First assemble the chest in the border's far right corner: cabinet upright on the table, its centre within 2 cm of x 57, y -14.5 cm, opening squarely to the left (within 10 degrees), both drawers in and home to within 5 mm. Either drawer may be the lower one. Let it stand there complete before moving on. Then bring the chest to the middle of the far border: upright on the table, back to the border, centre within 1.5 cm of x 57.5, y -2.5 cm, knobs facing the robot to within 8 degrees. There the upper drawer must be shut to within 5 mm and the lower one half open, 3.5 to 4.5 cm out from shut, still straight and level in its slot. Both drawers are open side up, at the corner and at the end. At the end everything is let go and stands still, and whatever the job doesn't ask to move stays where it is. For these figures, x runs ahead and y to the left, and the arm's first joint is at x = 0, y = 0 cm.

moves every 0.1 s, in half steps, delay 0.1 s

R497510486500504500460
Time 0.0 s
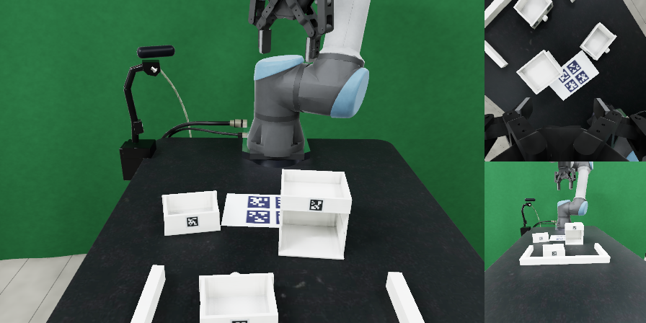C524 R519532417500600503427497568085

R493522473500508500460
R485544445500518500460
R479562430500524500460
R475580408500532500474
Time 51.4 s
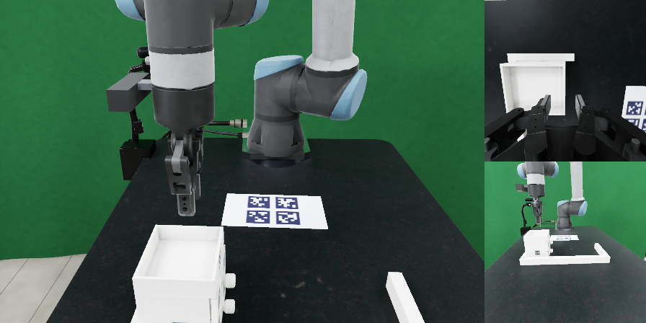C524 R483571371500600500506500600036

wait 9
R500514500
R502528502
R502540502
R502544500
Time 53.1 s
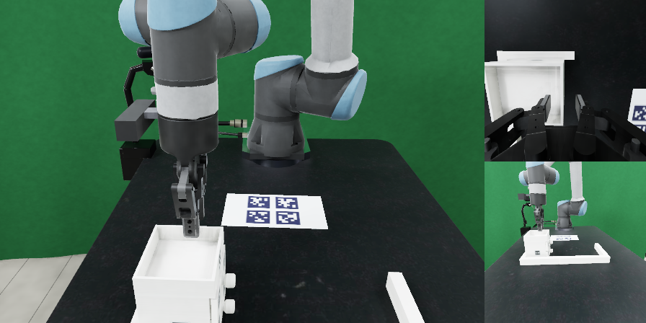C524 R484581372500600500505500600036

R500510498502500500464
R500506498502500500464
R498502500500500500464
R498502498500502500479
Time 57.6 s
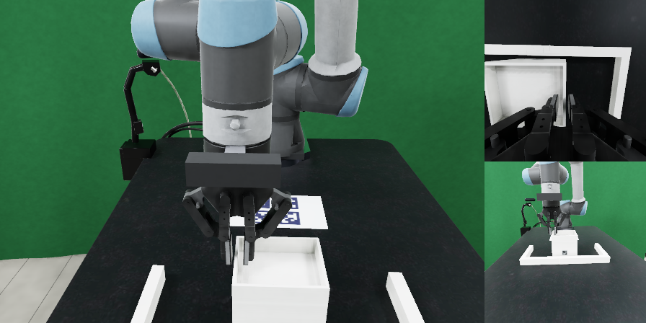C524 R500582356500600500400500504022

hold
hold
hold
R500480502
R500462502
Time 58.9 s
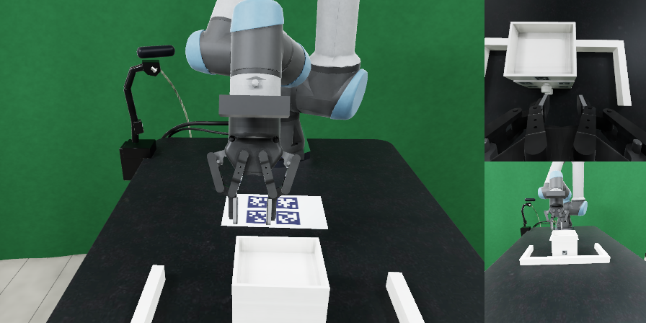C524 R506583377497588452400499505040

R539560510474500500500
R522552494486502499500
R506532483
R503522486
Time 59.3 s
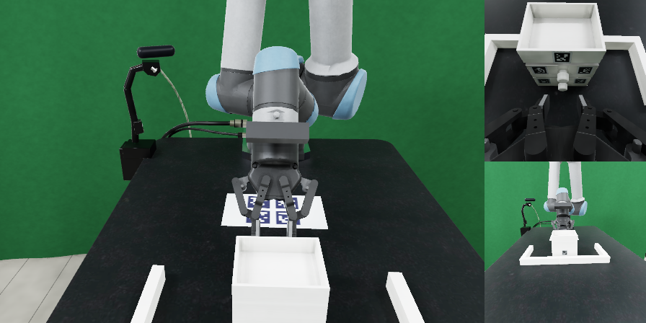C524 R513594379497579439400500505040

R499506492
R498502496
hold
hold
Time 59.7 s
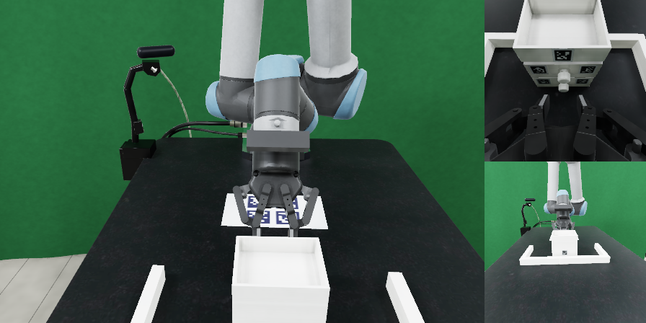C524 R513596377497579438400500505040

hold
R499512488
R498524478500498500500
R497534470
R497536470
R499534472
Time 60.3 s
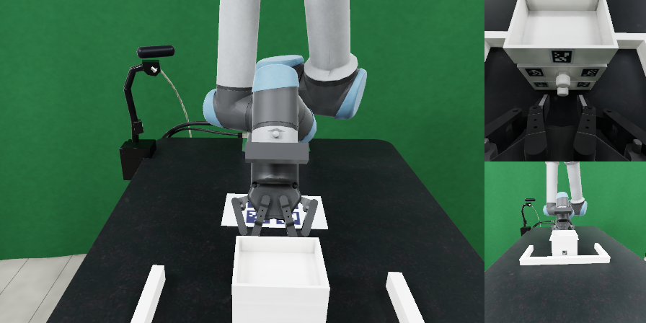C524 R513600374497579438400500505040

R500530476
R498520484
R499514488
R499508494
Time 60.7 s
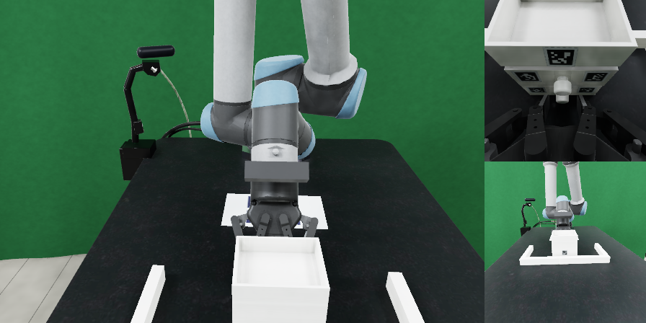C524 R513605370497579438400500504040

R500504496
R500500498500498500460
R500500498500500500460
R500500498500500500460
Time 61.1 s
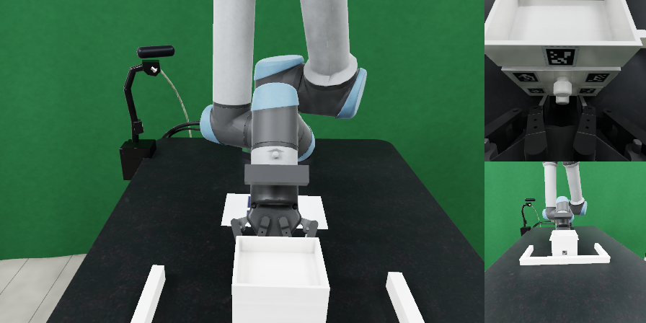C524 R513606369498579438400500504032

R500500500500500500475
R500500500500498500482
R500500500500500500482
R500500500500500500482
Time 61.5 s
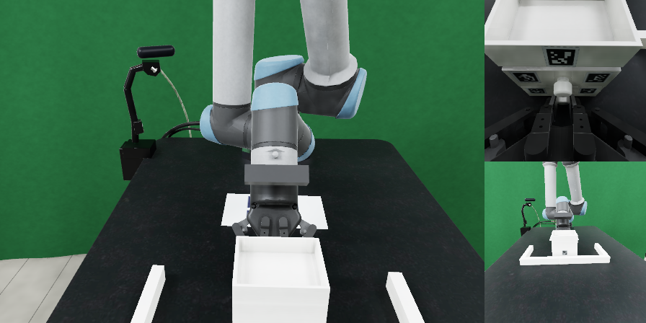C524 R513606369498579438400500504017

hold
R500498500
R500496500
R501496512
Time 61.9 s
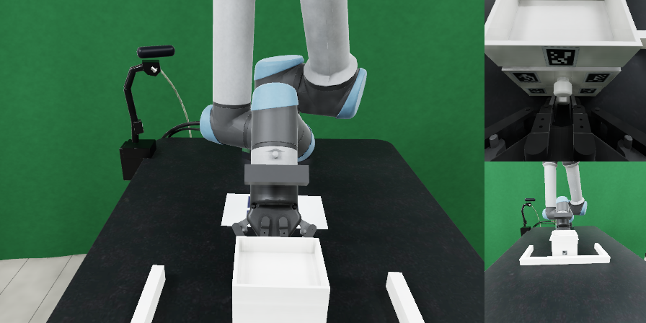C524 R513605369498579438400500504017

R500498522
R501500530
R501498530
R501498532
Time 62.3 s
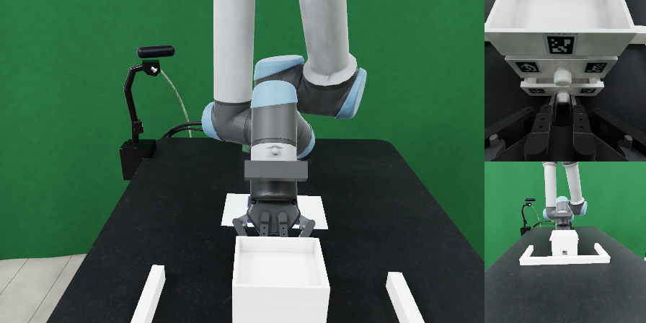C524 R513606373498579439400500504017

R501498532
R500498526
R502498520
R501498510
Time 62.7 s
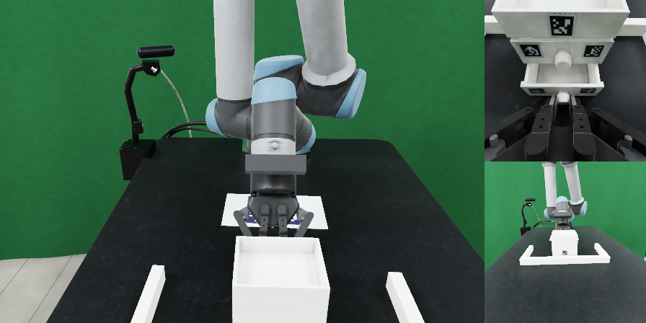C524 R513606378498579439400500504017

R500498504
hold
hold
R500498500500500500532
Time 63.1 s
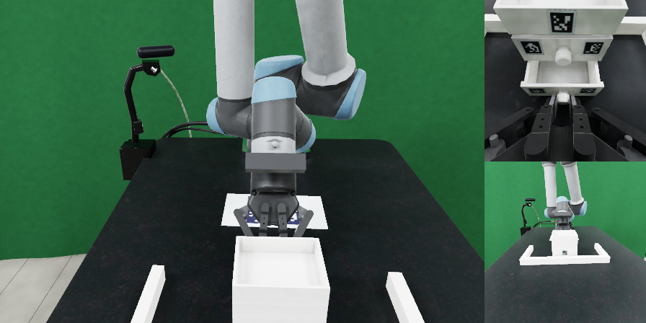C524 R513605379498579438400500504017

R500498500500500500532
R499486512500500500532
R500476524500500500524
R502460540500500500511
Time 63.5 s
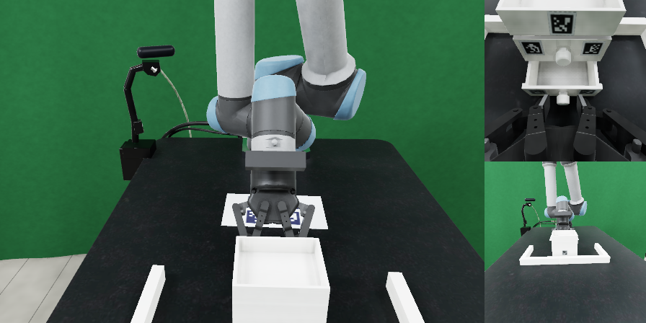C524 R513604380498579438400500504044

R502452546
R502454542
R501464534
R502478522
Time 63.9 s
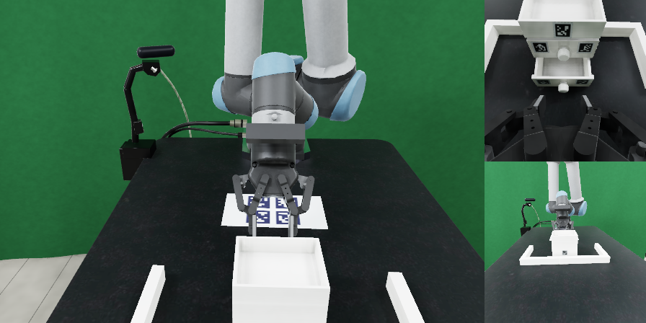C524 R513596388498579438400500504050

R502486516
R501494508
R500498504
hold
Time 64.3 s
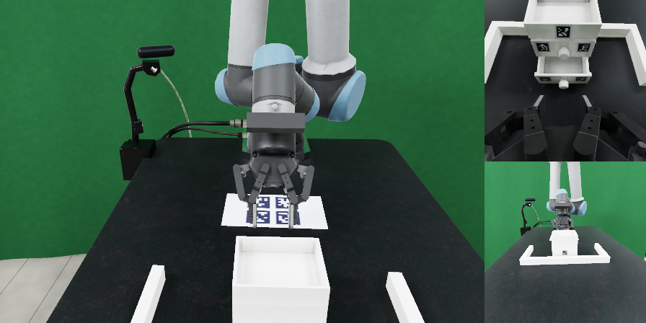C524 R514593390498579438400500504050

hold
hold
hold
hold
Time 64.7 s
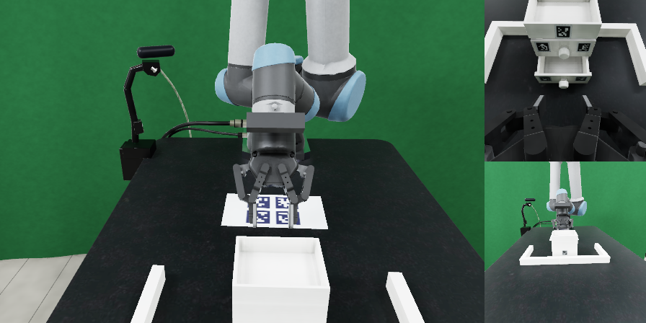C524 R514593391498579438400500504050

hold
hold
hold
hold
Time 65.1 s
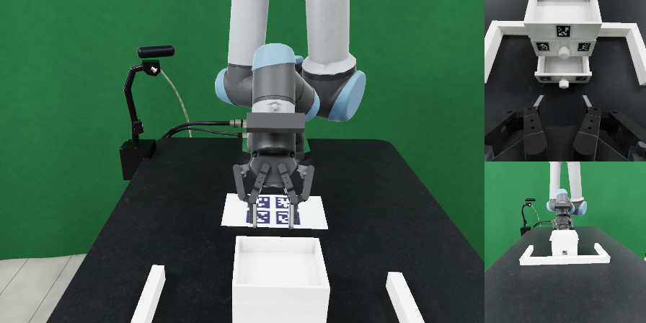C524 R514593391498579438400500504050

hold
hold
hold
hold
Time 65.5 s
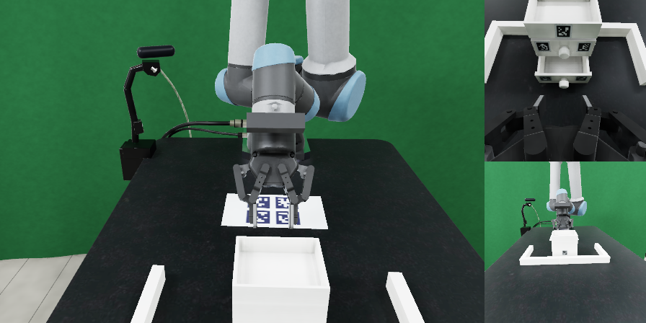C524 R514593391498579438400500504050

done
